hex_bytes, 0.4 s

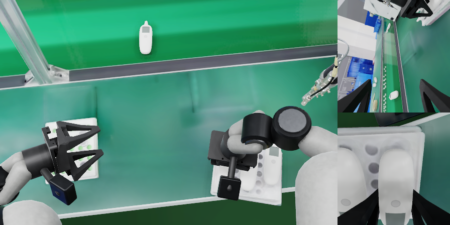R 137 816 281, 0 100 0, -98 0 19, 37. L -145 681 276, 88 21 43, -1 91 -41, 61. Camera 860, 0 89 45, 100 0 0

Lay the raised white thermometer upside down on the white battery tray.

7FC7FF7FD8128047FC6D480080080080080080050E
